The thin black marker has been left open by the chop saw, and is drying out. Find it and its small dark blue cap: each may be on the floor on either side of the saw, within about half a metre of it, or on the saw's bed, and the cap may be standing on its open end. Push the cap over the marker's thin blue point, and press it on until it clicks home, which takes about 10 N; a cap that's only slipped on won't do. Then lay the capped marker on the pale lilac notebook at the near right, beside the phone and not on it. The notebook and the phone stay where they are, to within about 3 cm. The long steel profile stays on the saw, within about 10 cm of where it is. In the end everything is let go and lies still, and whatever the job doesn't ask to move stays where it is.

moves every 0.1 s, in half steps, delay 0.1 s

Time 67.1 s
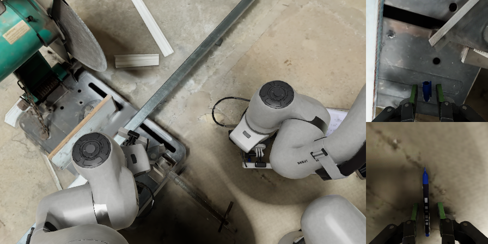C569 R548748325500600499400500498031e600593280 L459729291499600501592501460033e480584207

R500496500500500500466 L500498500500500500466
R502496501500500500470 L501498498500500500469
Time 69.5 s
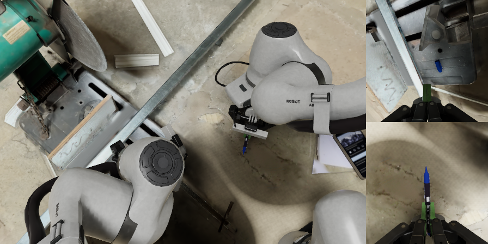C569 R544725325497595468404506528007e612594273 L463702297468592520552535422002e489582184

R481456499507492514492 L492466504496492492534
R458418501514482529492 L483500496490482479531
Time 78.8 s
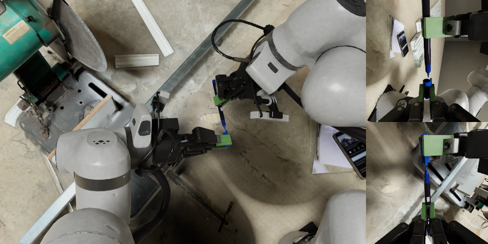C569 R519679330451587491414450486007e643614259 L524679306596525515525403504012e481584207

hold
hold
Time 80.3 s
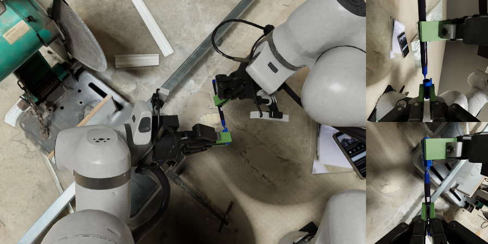C569 R519679330451587491415450486007e643614259 L524677307595526515526404505012e481584206

L498506518
L499506516
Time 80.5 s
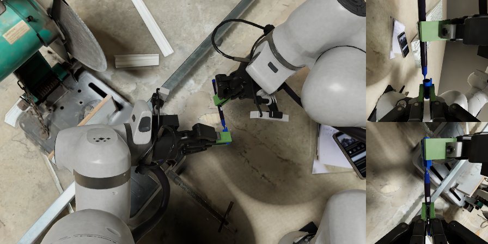C569 R519679330451587491415450486007e643614259 L524677307595527515526404505012e481584207

L499506516
L499504516
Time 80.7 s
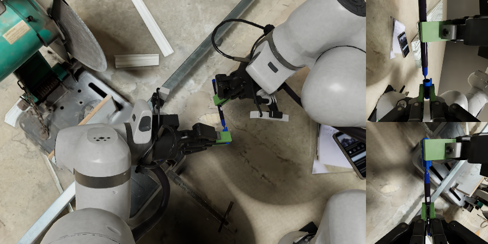C569 R519679330451587491415450486007e643614259 L524678307595527515526404505012e481584207

L498504513
L498502513
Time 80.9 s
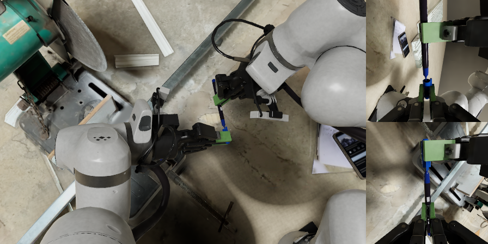C569 R519679330451586491415450486007e643614259 L524678308595527515526404505012e481584207

L499502512
L500502507
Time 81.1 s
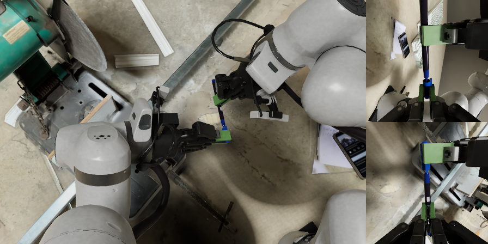C569 R519679330451586491415450486007e643614259 L524678309595527515527404505012e481585208

hold
hold
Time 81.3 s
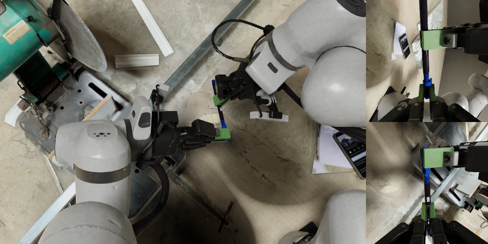C569 R519679329451586490415450486007e643614259 L524678310595527515527404505012e481585209

L502498497
R503498502 L502498497
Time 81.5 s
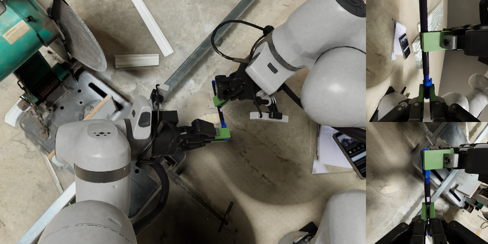C569 R519680329451587490415450486007e643614259 L524678310595527514527404505012e481585209

R503498502 L502498497
R503498502 L502498497
R503498502 L502498497
R502498504 L502498497
R502498504 L501498498
R502498504 L499496497
R502498504 L499498497
L499498497
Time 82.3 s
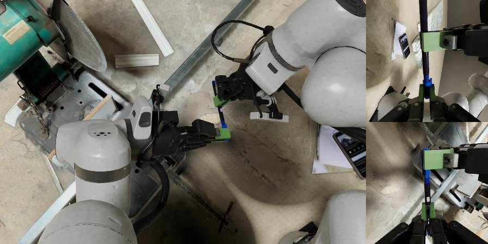C569 R519679330451587490415450486007e643614259 L524678309595527514526404505012e481585209

R504498493 L499500504
R506498484 L498500511
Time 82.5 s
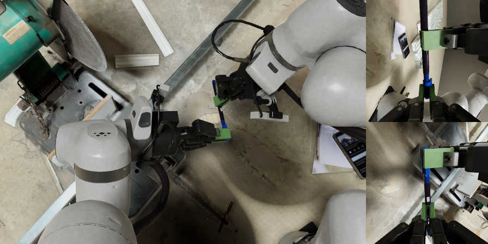C569 R519679330451587490415450486007e643614259 L524678309595526514526404505012e481585209

R506498484 L498500511
R507496476 L495500518
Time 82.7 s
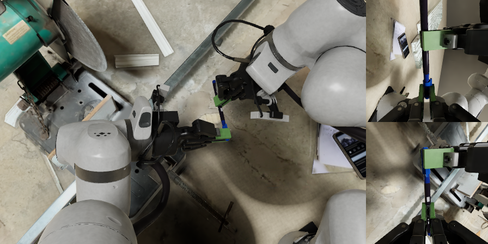C569 R519679329451587490414450486007e643614259 L524678309595526514526403505012e481585209

R506496470 L493500524
R506498470 L493500524
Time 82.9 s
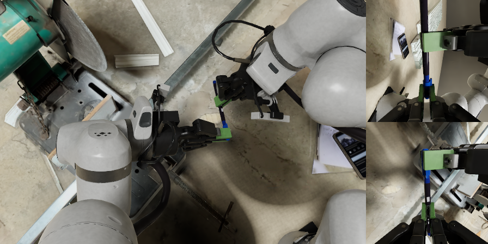C569 R520679329452587490414451485007e643614258 L525678310595526515526403505012e481585210

R505498467 L491502528
R507498464 L491502532
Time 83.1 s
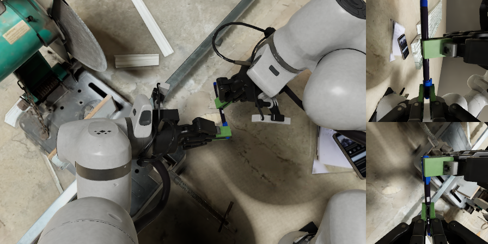C569 R520679328452587491414451485007e644615257 L524678311595526515526403505012e481585210

R505498467 L491500528
R504498462 L488502533
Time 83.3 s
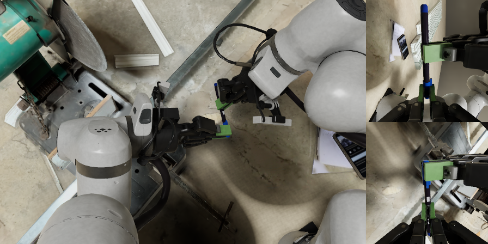C569 R521679328451587491414451485007e644615256 L525678311596525514525403505012e481586211

R502500453 L484502542
R499502454 L482504541
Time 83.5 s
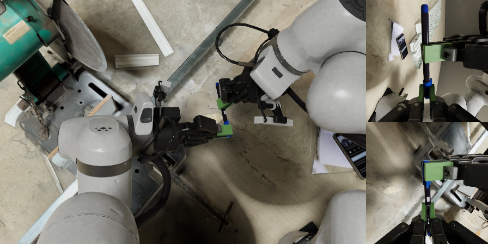C569 R521679328451587492414451486007e644615255 L525678311596525513524403504012e481586212

R499504444 L480506549
R497504436 L475506555501496506490
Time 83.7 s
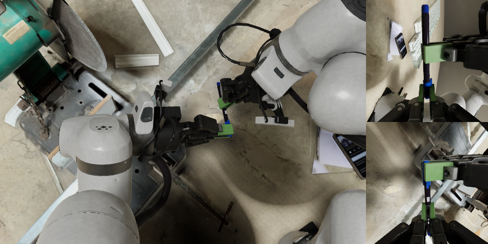C569 R522678328451587493414451486007e645615254 L526677311596524512524403504012e481586212

R496506437 L474506557501496506490
R495506432494498501492 L472508563501494506490
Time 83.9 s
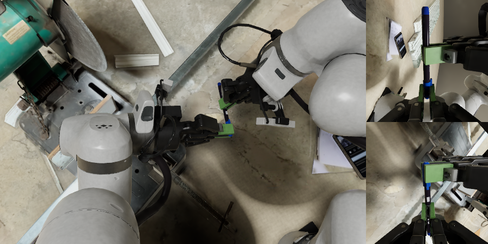C569 R522678327451587493414451486007e645615253 L526677312597523511523403504012e481586213

R493508423494496501492 L468510570500494507490
R500500500500500500492 L500500500500500500490
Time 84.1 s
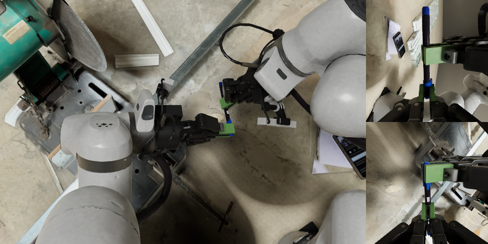C569 R523678327451587494414451487007e645615252 L527677312597522510522403504012e481586214

R500500500 L500500500
hold
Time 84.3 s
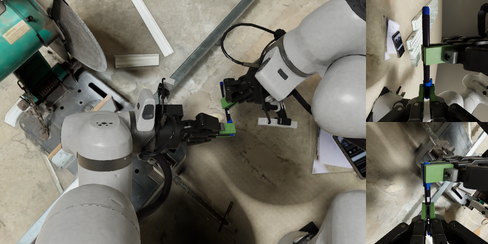C569 R523678327451587494414451487007e645615252 L527677312597522510522402504012e481586214

hold
R497500505 L498500496
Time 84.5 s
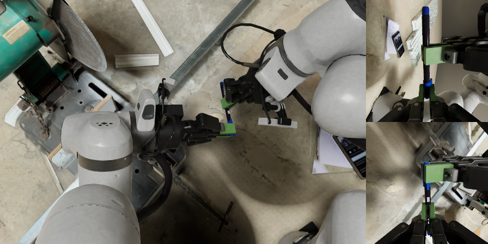C569 R523678327451587494414451487007e645615252 L527677312597522510522402504012e481586214

R497500508e497496508 L498500492
R497500508e497496508 L498500492
R497500508 L500500493
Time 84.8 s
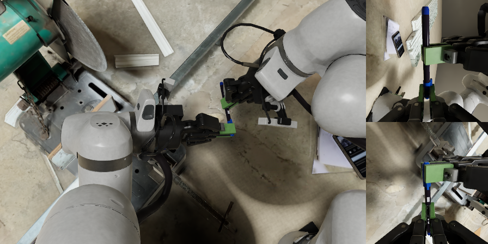C569 R523678327451587494414451487007e645616252 L527677312597522510521402504012e481586214

R497498508 L500500493
R497498508 L500500493
R497498508 L500500493
R497500508 L500500493
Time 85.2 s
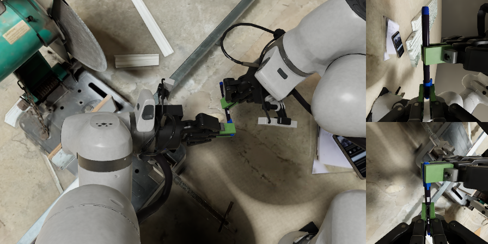C569 R523678328451587493414451487007e645616252 L527677312597522511521402504012e481586214

R498500506 L501500491
R500500507 L501500491
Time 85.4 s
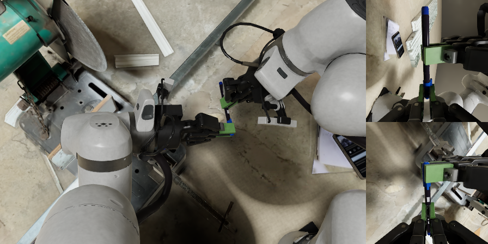C569 R523678328451587493414451486007e645616253 L527677312597522511522402504012e481586214

R501500506 L501500491
R501500506 L501500491
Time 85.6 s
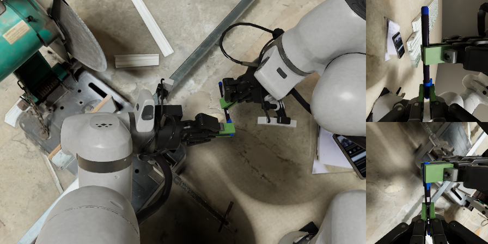C569 R522678328451587493414451486007e645616253 L527677312597522511522403504012e481586213

R503500507 L503500492
R503500507 L503500492
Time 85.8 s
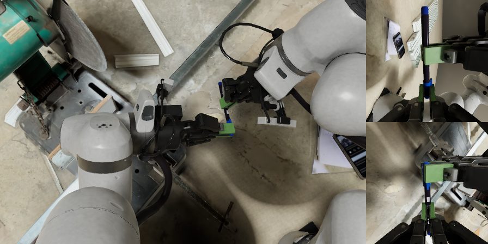C569 R522678328451587493414451486007e645616253 L527677312597523512522403504012e481586213

R503500507 L503500492
R503498507 L503500492500502500526
R503498507 L501500491500502500526
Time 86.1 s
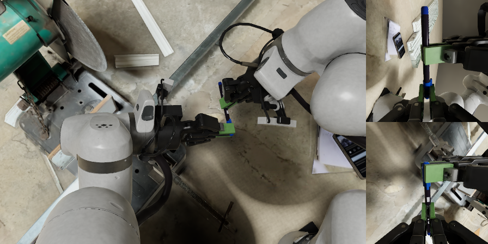C569 R522678328451587493414451486007e645616253 L527677312597523512522403504012e481586213

R503498507 L501500491500502500526
L499498497500502500516
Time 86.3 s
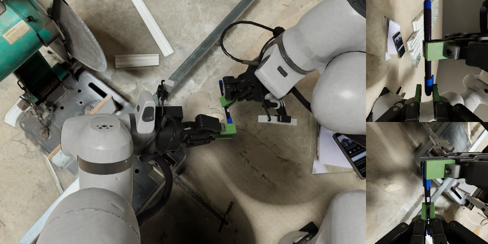C569 R523677330451587494414451486007e645615253 L527677310597522511522403505035e481586212

R498504492 L476492496502502501506
R498504489 L456488490
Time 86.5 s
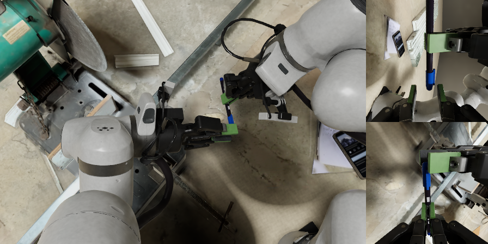C569 R523677330451587494414451486007e644615253 L526677310597523511522403504038e481586212

R497504512 L418480475
R496506536 L388470462
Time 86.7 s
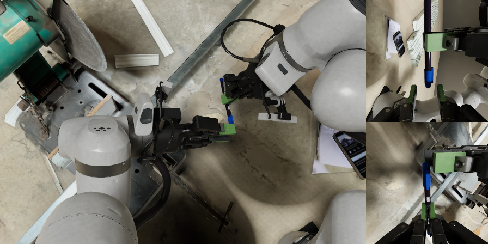C569 R523677330452587494414451486007e644615253 L523676309597523511523403504038e480585211

R525526553 L372458454
R556542564 L368450449
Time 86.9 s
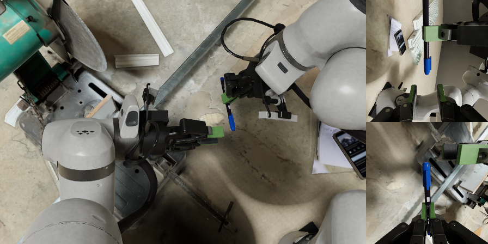C569 R524679332452587493414451486007e644614254 L514673306597523511523403504038e479585208

R595562544500506493492 L387448454
R626574524502510482492 L405450458
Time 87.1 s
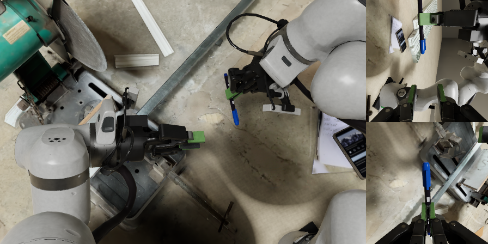C569 R532684338452588493413452488007e644614254 L503669301597522512522403503038e477584205

R646582501502514475492 L433462470
R656588486503516471492e509508403 L451472480
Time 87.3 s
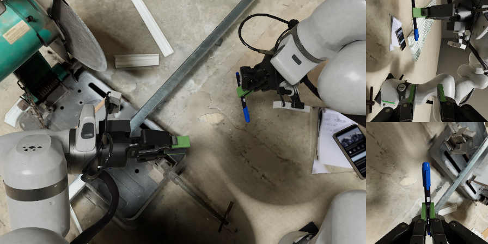C569 R540688339456590494411456491007e644614250 L499666299597522513522402502038e476584203

R657592477504516469492e505506402 L469484492496504499500
R653594472501516469492 L481492499496504499500
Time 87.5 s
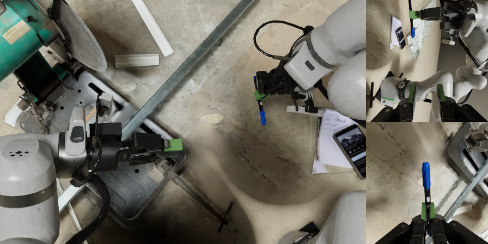C569 R552695338463593496407463495007e644614244 L497665298597522513522402502038e476583201

R649592472501516469492 L486496503496504499500
R649592472501516469492 L488498504494504501500
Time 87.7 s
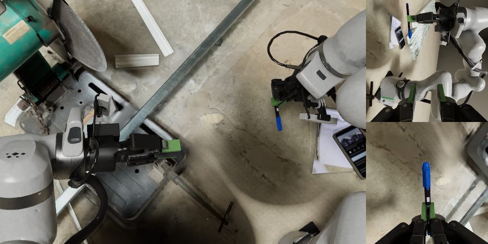C569 R566703337472596498404472500007e644614237 L497664297597522513521402502038e476583201

R649592474502516468492 L488498504494504501500
R651592475501516467492 L487498506494504501500
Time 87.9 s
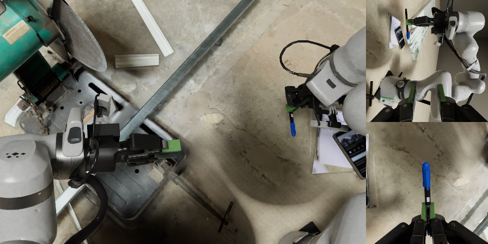C569 R575708335477597498403477503007e643613233 L497664297597522512522402503038e476583201

R647592478502516468492e477480463 L488498507
R645592481502516468492e475478476 L491502506
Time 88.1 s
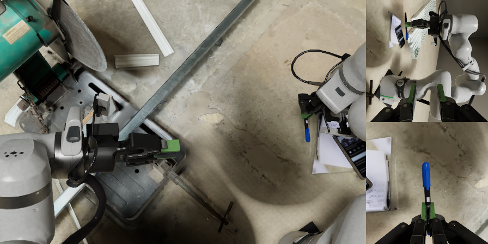C569 R587715334486599498401486507007e641612230 L496664297597522511522403504038e476583201

R626598483503516473492 L496506507
R608602485504516476492 L499506504
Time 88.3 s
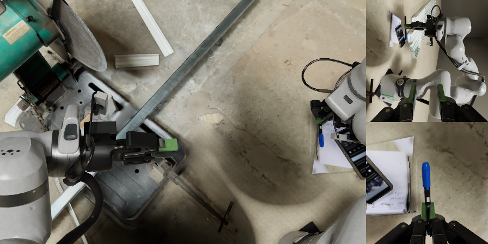C569 R598722332493600499401493511007e640610229 L495664298597522511522403504038e476584202

R572602490504512483492 L502504504
R542598494502508489492 L502502501
